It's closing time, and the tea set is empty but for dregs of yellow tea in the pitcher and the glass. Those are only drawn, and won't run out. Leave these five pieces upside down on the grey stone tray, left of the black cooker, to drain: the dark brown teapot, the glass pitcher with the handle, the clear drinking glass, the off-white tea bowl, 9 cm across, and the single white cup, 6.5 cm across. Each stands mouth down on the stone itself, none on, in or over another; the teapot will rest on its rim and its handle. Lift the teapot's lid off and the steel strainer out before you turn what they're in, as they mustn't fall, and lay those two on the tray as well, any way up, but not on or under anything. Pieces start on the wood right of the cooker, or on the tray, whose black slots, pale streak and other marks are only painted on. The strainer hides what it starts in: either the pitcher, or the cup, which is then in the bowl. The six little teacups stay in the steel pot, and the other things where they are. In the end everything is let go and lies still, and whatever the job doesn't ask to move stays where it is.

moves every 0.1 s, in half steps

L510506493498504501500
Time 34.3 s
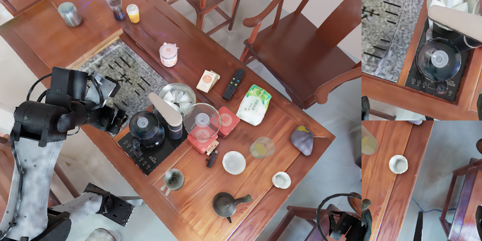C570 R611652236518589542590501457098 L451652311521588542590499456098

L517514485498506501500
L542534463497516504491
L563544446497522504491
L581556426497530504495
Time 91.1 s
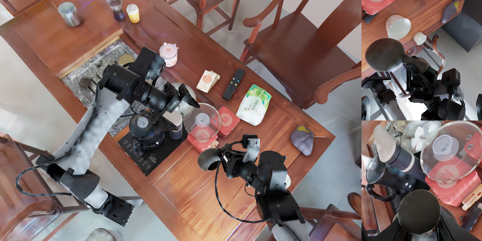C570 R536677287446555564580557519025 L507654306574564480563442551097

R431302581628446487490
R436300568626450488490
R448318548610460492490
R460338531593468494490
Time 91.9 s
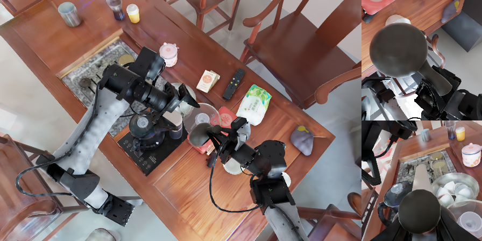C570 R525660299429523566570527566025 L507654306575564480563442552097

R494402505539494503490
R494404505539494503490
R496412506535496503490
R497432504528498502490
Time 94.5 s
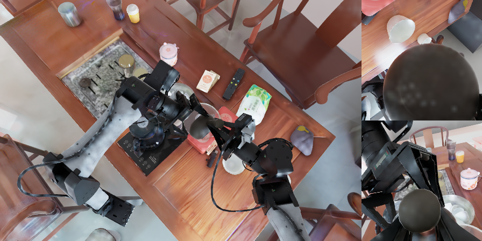C570 R525649301428512568569517570025 L516664303573565478565443551097

R495492498 L540514500506498495500
R495488498506496499490 L523504506504496496500
R497490499504496500490 L512500510
R497490499 L505496511
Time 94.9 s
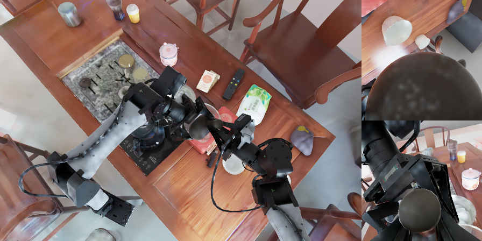C570 R525649301427512567568517571025 L519666302574564479564442550097

R498492501 L504492507
R501494502 L503492505
R501494502 L502492504
R501494502 L501492502
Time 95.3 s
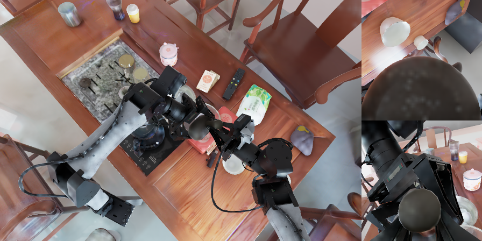C570 R524649300426511567568517572025 L520666303574564480564442550097

R502494504 L501494502
R502496504 L500496500
hold
R501504502
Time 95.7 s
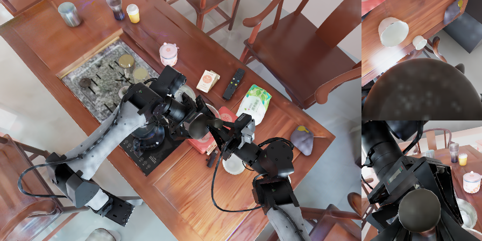C570 R524647300426510567567516572025 L520665303575563481563441550097

R503506501
R501506502
R501506502 L500500500498500501480
R501506502 L500500500498502501480
R501506502 L500500500500502500488
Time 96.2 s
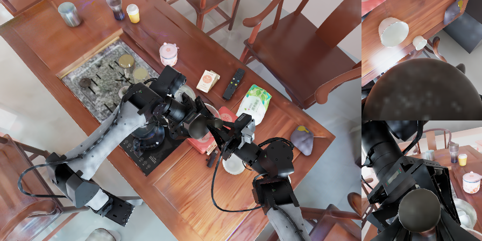C570 R524647300426510567568515572025 L520665303575564481563441550091

R501506502 L500500500498502501488
R501506502 L500500500498500501488
R500506500500500500521
R501506502500500500521
R501506502498502501518
R500516500493500499500 L504496503
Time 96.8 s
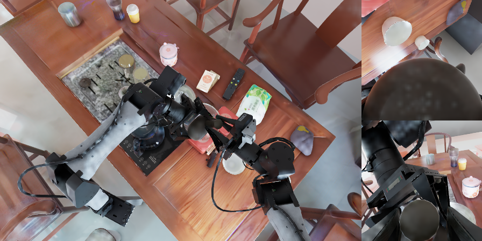C570 R524646301426507567567513573044 L519665302574565480564443551091

R500520500493500499500 L505496506
R502520499491502500500 L505496506
R503518496493500499500 L504498504
R508518494493502499500 L504498503
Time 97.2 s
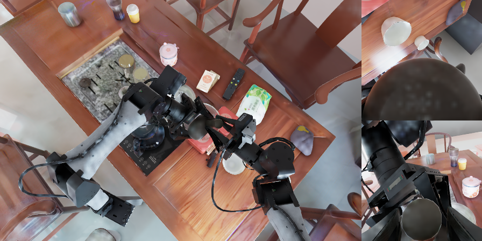C570 R524646301426508567567513573044 L519665303574565480564443551091

R531516473493502499500 L504496503
R551514450493500499500 L504496503
R563526439487506493500 L502496504
R559536439486510489500 L501496502
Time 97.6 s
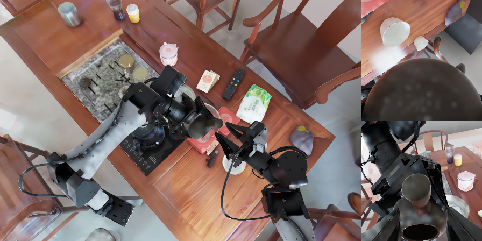C570 R532646295429510569570514570044 L520665303574564481564442551091

R533580454472520476500 L488492517506498499490
R518626469460528464500 L476488532513494500490
R517664480447540453483 L445480570527486504490
R518688478440544443483 L418478599536480509490
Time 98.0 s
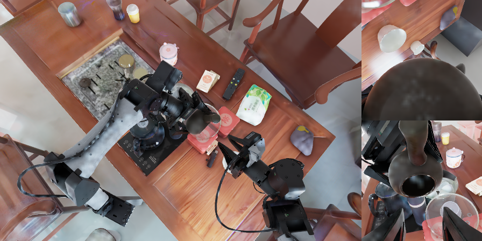C570 R534658290440530574579513560032 L516663309575564487561438549091

R530692470436548434491 L392476623548476516490
R542688463436548429500 L378480632553476521490
R550688457436548425500 L373496631553480530490
R555682453436546422500 L370510630553484534490
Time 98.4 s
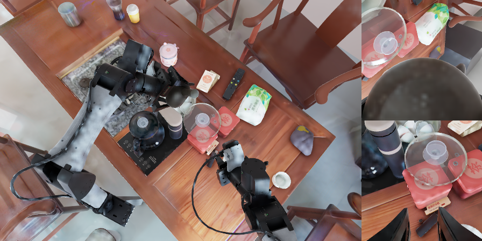C570 R535683284469566568591500542028 L498658331571569515559430541091

R556656452445542425500 L369530631547488539490
R557628449452540430500 L368544629543490541490
R554596455464534442500 L365554628538492544490
R549574460471530452500 L362556623536494545490
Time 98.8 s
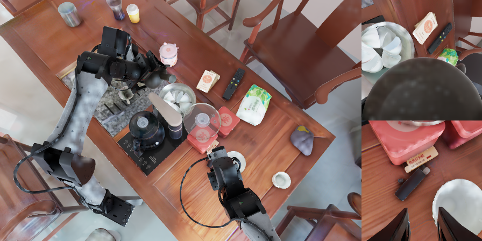C570 R539702278501585553593479531028 L478665351557575533568434533091

R541546470483522466500 L363558620534496546490
R530526480488516477500 L361562616532498547490
R522514487493510486500 L358570609530498546490
R515512490495508489500 L355574604525498546490
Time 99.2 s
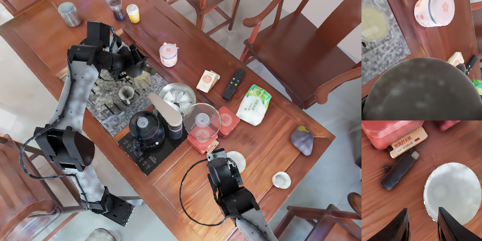C570 R542704276512586550592472526028 L457676368542580543578444528091

R511514490496506491500 L354580598523498547490
R510514488494504492500 L353582596521500547490
R506514490494504492500 L357586589519500547490
R505510493496502496500 L355588586519502547490
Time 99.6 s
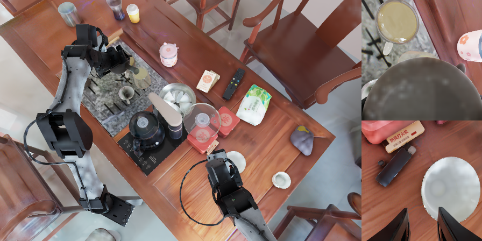C570 R543706275515586548592470525028 L436692381527584548587458526091

R503504496 L358594582517502547490
L359598580517502547490
L367602578517504547490
L373602572517504547490
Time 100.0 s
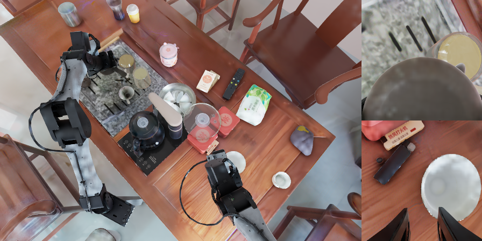C570 R543706275516587547592469525028 L419709390514585550593471524091

L394588562514504542490
L413574555514502538490
L440550541514502529490
L460538531513500522490
